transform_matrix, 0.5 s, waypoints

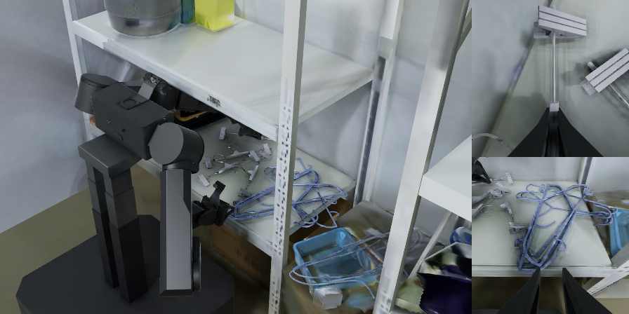R 194 -213 112, 91 2 -41, 2 -100 0, 23. L 659 88 31, 50 -27 -82, -83 -43 -36, 8. Camera -833 -1286 1410, 57 57 -59, 71 -70 0
right matrix: 0.413 0.018 0.911 0.194 0.008 -1.000 0.017 -0.213 0.911 0.000 -0.413 0.112; gripper: 0.023
left matrix: 0.251 -0.829 0.500 0.659 -0.862 -0.426 -0.275 0.088 0.441 -0.362 -0.821 0.031; gripper: 0.008

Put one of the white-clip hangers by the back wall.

right matrix: 0.415 0.021 0.910 0.194 0.009 -1.000 0.019 -0.213 0.910 0.000 -0.415 0.112; gripper: 0.024
left matrix: 0.257 -0.830 0.495 0.659 -0.861 -0.430 -0.273 0.088 0.439 -0.355 -0.825 0.030; gripper: 0.024
